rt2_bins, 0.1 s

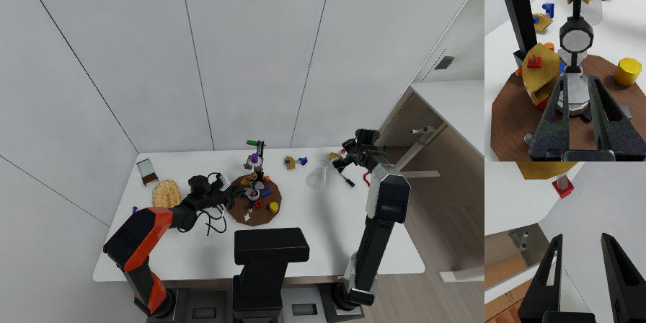R 532 -463 110, 73 -20 -66, 64 54 55, 31. L 331 23 141, 41 -88 -25, -90 -43 0, 15. Camera -75 21 831, 62 0 -79, -3 -100 -2

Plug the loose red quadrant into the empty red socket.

0 129 127 122 128 131 128 173 128 128 128 128 128 128 213
